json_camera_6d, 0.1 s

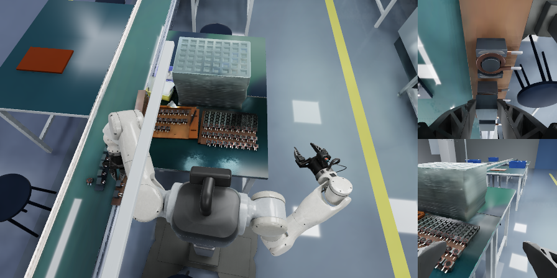R 435 41 1114, -27 -68 68, 96 -23 15, 82. L -464 211 1244, -5 91 41, 100 7 -3, 21. Camera 1243, 2 -49 -87
{"right": {"position": [0.435, 0.041, 1.114], "rotation": [-0.051, -0.696, -0.716, 0.961, -0.229, 0.154], "gripper": 0.082}, "left": {"position": [-0.464, 0.211, 1.244], "rotation": [0.054, -0.412, 0.910, 0.997, 0.069, -0.028], "gripper": 0.021}}

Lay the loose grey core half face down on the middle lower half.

{"right": {"position": [0.435, 0.041, 1.114], "rotation": [-0.051, -0.696, -0.716, 0.961, -0.229, 0.154], "gripper": 0.082}, "left": {"position": [-0.464, 0.212, 1.246], "rotation": [0.052, -0.414, 0.909, 0.997, 0.068, -0.026], "gripper": 0.034}}
